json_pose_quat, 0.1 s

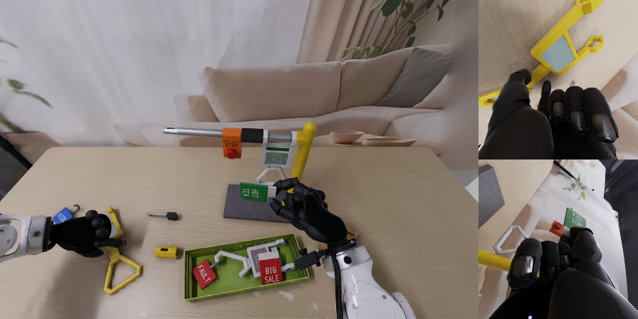R 424 -72 251, 19 92 34, -98 19 1, 1, tips 1 -145 194, 14 -150 191, -4 -123 119, -5 -129 104, 21 -117 96. L 413 354 24, -12 -8 -99, 61 -80 -1, 33, tips -20 137 204, 2 172 195, -4 127 108, 4 136 94, 15 128 80. Camera 162 -9 622, 70 1 -72, 0 -100 -1
{"right": {"position": [0.424, -0.072, 0.251], "rotation": [0.628, -0.362, 0.449, 0.522], "gripper": 0.001, "thumb": [0.001, -0.145, 0.194], "index": [0.014, -0.150, 0.191], "middle": [-0.004, -0.123, 0.119], "ring": [-0.005, -0.129, 0.104], "little": [0.021, -0.117, 0.096]}, "left": {"position": [0.413, 0.354, 0.024], "rotation": [0.021, 0.945, 0.319, -0.069], "gripper": 0.033, "thumb": [-0.020, 0.137, 0.204], "index": [0.002, 0.172, 0.195], "middle": [-0.004, 0.127, 0.108], "ring": [0.004, 0.136, 0.094], "little": [0.015, 0.128, 0.080]}}

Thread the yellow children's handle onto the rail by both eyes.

{"right": {"rotation": [0.628, -0.362, 0.450, 0.522], "gripper": 0.000}, "left": {"position": [0.414, 0.353, 0.011], "rotation": [0.022, 0.945, 0.320, -0.066], "gripper": 0.035}}
